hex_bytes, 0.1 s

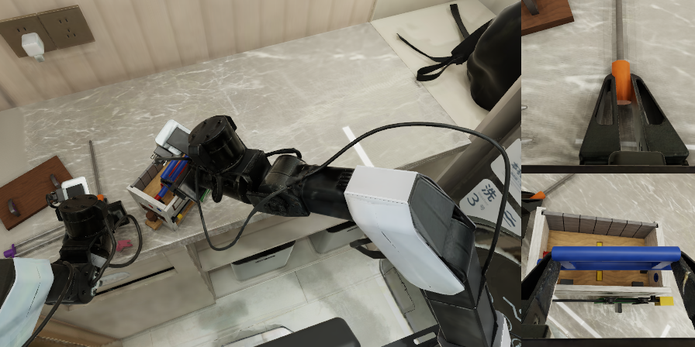R -142 509 335, -68 50 53, 50 -21 84, 87. L -342 659 323, -33 53 78, 92 0 38, 14. Camera 675, 0 85 52, 100 0 0

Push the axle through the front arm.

8008008008008008008B086A8057C7800800800FFF
